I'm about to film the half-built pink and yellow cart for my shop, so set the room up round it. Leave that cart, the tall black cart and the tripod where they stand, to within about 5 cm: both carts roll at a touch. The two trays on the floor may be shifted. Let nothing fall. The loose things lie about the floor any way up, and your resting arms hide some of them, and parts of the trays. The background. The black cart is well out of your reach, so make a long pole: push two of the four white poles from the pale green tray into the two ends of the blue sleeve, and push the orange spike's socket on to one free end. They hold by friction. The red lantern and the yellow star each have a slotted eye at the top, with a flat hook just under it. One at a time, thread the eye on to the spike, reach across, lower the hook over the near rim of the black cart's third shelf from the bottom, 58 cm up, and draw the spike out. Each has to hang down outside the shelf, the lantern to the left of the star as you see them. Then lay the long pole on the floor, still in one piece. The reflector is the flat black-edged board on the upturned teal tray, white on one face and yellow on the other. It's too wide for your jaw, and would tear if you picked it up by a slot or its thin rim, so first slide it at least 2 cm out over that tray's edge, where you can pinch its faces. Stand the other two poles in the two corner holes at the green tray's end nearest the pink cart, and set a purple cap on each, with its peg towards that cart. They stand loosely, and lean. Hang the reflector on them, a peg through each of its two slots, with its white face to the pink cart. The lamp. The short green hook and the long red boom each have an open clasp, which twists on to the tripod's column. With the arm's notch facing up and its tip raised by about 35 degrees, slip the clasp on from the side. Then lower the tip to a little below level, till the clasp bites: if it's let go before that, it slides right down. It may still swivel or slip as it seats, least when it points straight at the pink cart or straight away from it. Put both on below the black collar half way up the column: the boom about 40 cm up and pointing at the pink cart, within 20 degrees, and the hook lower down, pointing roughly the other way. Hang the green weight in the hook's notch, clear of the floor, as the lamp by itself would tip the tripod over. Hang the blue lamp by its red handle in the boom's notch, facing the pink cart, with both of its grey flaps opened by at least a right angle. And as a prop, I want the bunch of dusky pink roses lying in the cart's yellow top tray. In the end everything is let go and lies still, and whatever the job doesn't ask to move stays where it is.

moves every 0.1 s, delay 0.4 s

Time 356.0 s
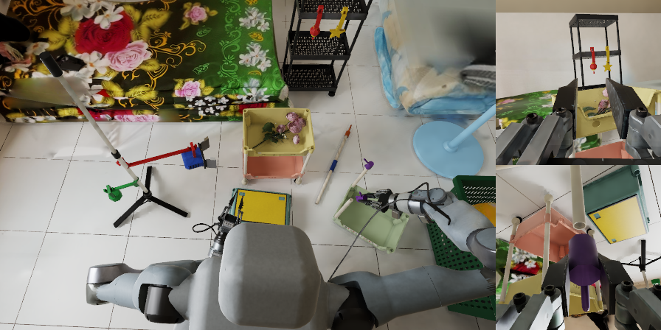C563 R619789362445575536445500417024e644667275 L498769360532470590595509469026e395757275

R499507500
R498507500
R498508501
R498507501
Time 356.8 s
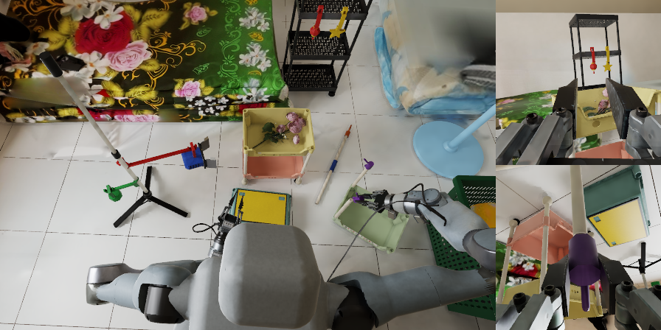C563 R618793363445575536445499416024e645671276 L498769360532470590595509469026e395757275

R497504503
R495505503
R495505503
R494504502
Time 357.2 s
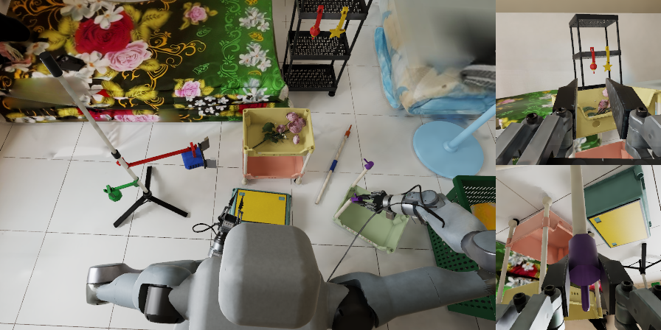C563 R617795363444575536445500416024e646673276 L498769360532470590595509469026e395757275

R494504503
R496504502498499497490
R498503501496500494490
R498501501495500493490
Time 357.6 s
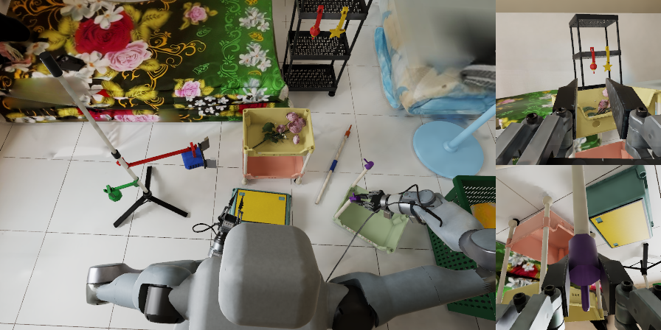C563 R616797365445575537445501416024e646673277 L498769360532470590595509469026e395757275

R497501500495499493490
R498501501496499493490
R498501501496500493490
R498501500495500493490
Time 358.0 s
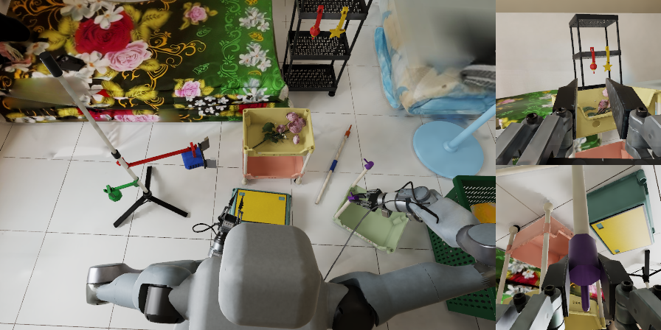C563 R615798365451581532445500416024e643670281 L498769360532470590595509469026e395757275

R497501500495500493490
R498501501496499493490
R498502500496499493490
R498503500495500493490
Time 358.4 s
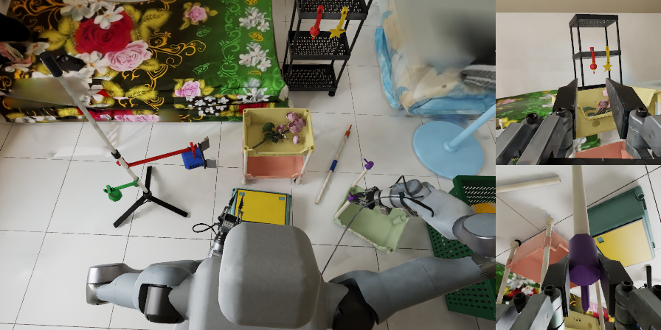C563 R615799365458587527445500416024e640666285 L498769360532470590595509469026e395757275

R497503499495500493490
R498505500497499496490
R498508499
R500508498
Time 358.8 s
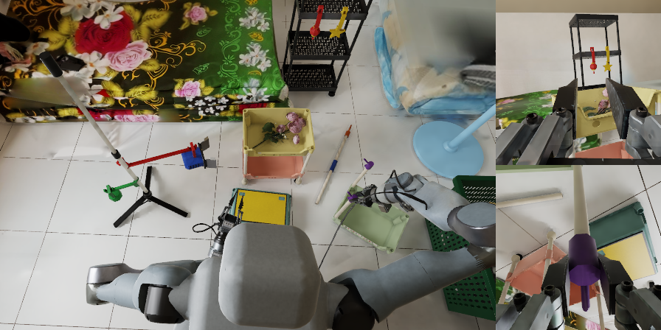C563 R615800366467592522445500416024e637662290 L498769360532470590595509469026e395757275

R500507500499500499490
R501507501
R500506500
R500504500
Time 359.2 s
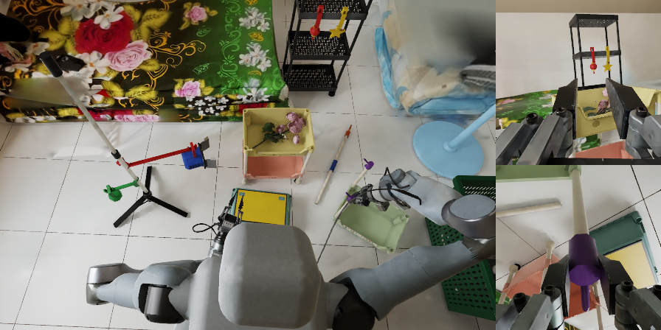C563 R614802365470594519446500416024e634661293 L498769360532470590595509469026e395757275

hold
hold
hold
hold
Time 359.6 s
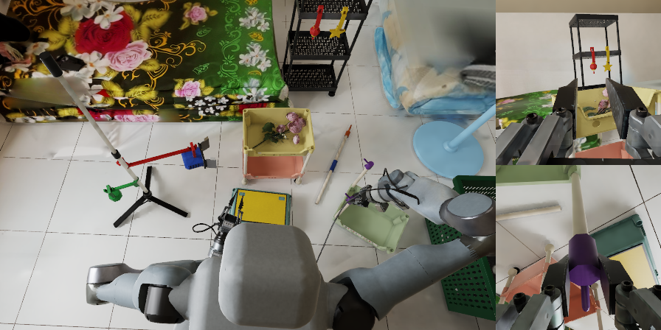C563 R614804365471594518446500416024e634662295 L498769360532470590595509469026e395757275

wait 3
R500500500500500499529
R500500500500500499529
R500500499500500500526
R500500499500500500509
hold
hold
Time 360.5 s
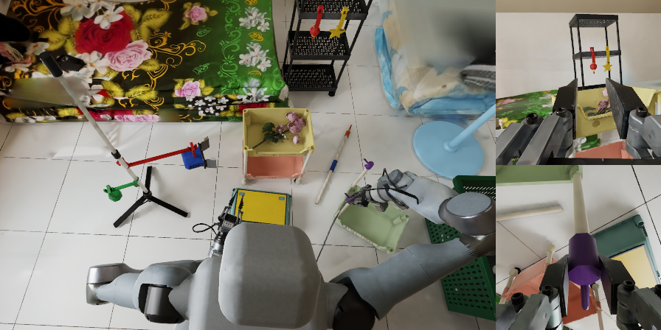C563 R614804366472594518446500416047e634662295 L498769360532470590595509469026e395757275

hold
hold
R505483496
R509466493
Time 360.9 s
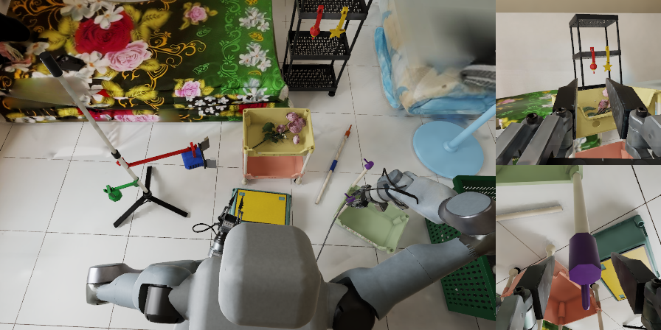C563 R614803365472594518446500416052e634659293 L498769360532470590595509469026e395757275

R511457495
R510457495
R506474497
R502490500
R499500498
hold
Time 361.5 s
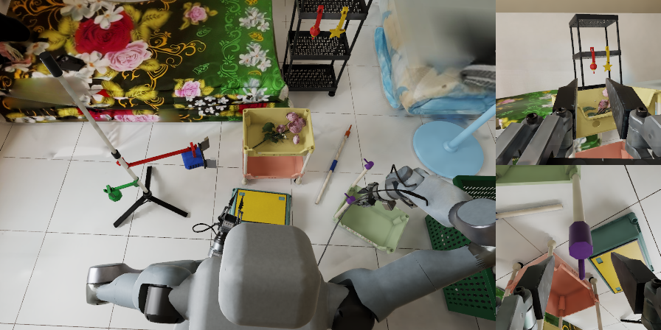C563 R618790363472594518446500416052e633654288 L498769360532470590595509469026e395757275

hold
hold
L505511503496504505540
L509522506492509511540
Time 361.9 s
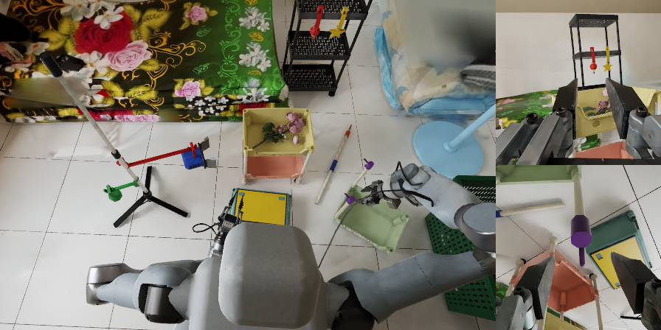C563 R618787363472594519446501416052e633652285 L498769360532470590595509469026e394757275

L509525507491511513540
L509523506492510513540
L510524506492510513530
L510524506491511512517
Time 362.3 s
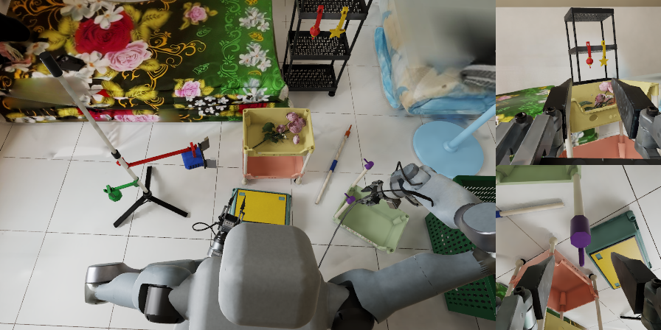C563 R618787363472594519446500416052e633652285 L500774361539479589592514463055e392754276

L510524507491511512505
L510523507491510513500
L509523507491510513500
L509522507492510512500
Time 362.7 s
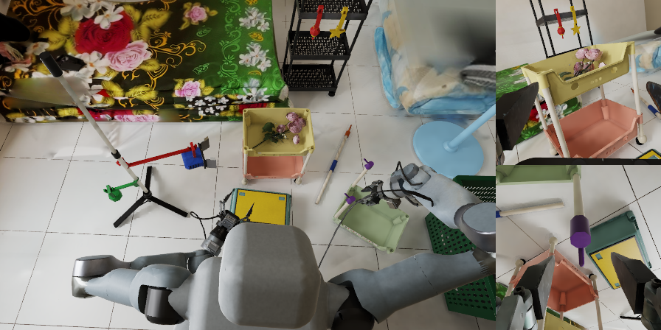C563 R618787363472594519446500416052e633652285 L505787364556502583580525445096e386745281

L509523508492510513500
L509524509491510513500
L508524510492510513500
L508524511492510513500
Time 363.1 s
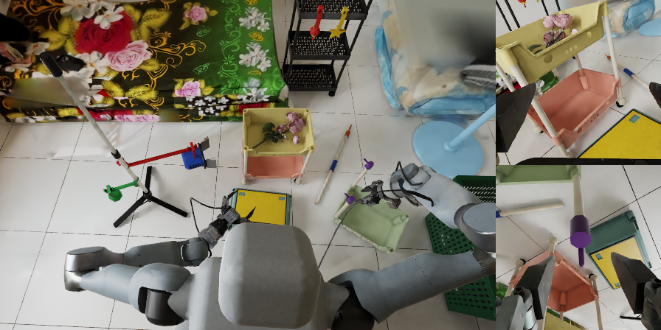C563 R618787363472594519446500416052e633652285 L508796366564521573567530432096e384740285

L508524511492510512500
L508522512492510512500
L507524512492510513500
L508524512492510513500
